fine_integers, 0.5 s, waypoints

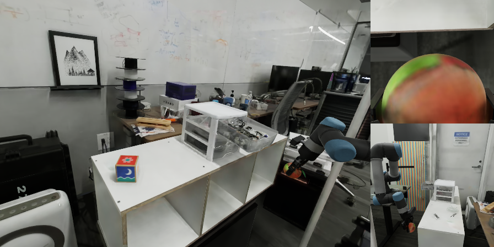R 491 -362 183, 30 -1 -95, -2 -100 0, 70. Camera 250 544 654, 72 -60 -34, -61 -78 8
49098,-36179,18307,30998,-353,4724,6953

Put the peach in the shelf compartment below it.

45587,-33710,9625,31228,-98,4122,2998
